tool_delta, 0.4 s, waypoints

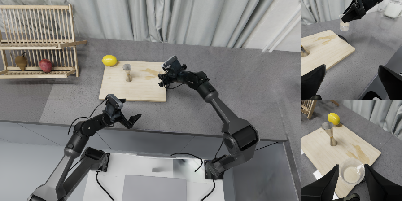R 77 693 507, -51 63 58, 75 -1 66, 48. L -75 704 322, 68 46 58, 68 -9 -73, 100. Camera 872, 2 89 46, 100 -2 0

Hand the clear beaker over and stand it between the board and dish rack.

R487434420534500475494 L537540536460502522500
